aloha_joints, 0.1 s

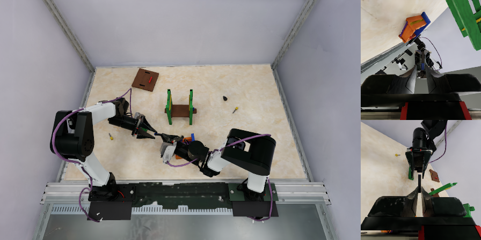R joints 66 107 27 80 5 -41, 219 79 123, 50 87 0, 67 -38 64, 7. L joints -6 103 57 -55 65 -36, 228 120 129, -16 -90 -40, 68 -39 62, 25. Camera -108 -19 862, 48 3 -88, 0 -100 -3
[-0.100, 1.798, 1.003, -0.955, 1.140, -0.621, 0.29, 1.145, 1.859, 0.468, 1.393, 0.092, -0.717, 0.08]

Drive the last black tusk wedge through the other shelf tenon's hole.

[-0.105, 1.768, 0.988, -0.901, 1.152, -0.675, 0.29, 1.142, 1.856, 0.468, 1.396, 0.086, -0.716, 0.00]
